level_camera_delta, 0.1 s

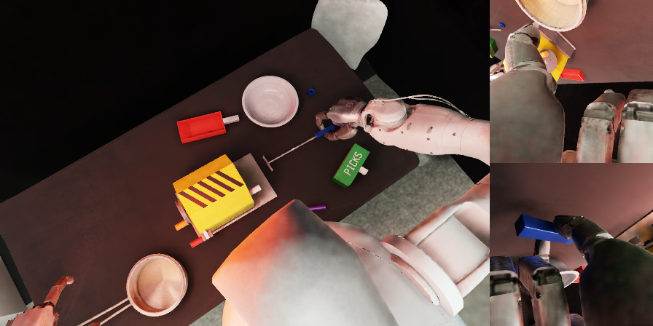R 244 999 383, -27 95 -16, 39 -4 -92, 12, tips -47 -83 193, -46 -103 194, -28 -77 96, -8 -81 89, 10 -88 81. L -365 816 -101, 27 94 21, -62 0 78, 98, tips -67 38 195, -71 155 195, -29 79 95, -10 81 92, 9 87 81. Camera 1038, 0 96 27, 100 0 0

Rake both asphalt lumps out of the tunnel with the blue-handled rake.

R452510458498498501488
